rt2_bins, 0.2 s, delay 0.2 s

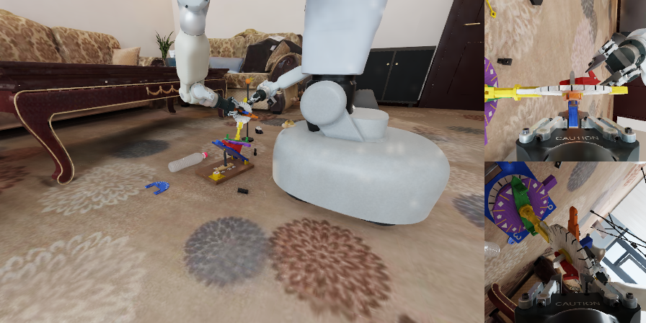R 432 -94 310, 6 97 -23, -68 21 71, 28. L 393 -42 289, -33 -86 -38, -6 -39 92, 13. Camera -126 840 474, 47 -78 -41, -86 -52 0

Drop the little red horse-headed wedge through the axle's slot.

0 125 100 128 121 121 124 187 128 128 128 128 128 128 255
